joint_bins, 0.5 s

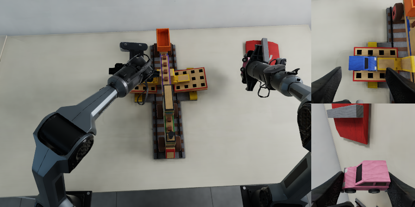R joints -5 112 -62 65 5 28, 487 -330 80, 70 0 -71, -71 11 -70, 72. L joints -35 116 -89 29 53 -47, 431 103 131, 50 15 -85, 0 -99 -17, 79. Camera -25 34 827, 43 -1 -90, -3 -100 0

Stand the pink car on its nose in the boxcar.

153 125 134 126 104 75 78 128 128 128 128 128 128 203
